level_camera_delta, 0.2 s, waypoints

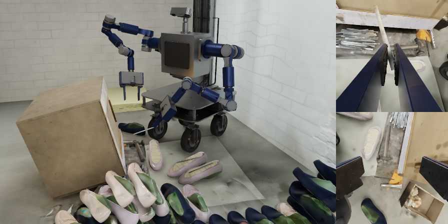R -236 577 1842, 4 90 -44, -92 -14 -37, 86. L -78 660 1596, -59 80 8, -12 -18 98, 8. Camera 960, 0 34 94, 100 0 0

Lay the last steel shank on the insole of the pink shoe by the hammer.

R500500500500500500501 L502512506499506498492
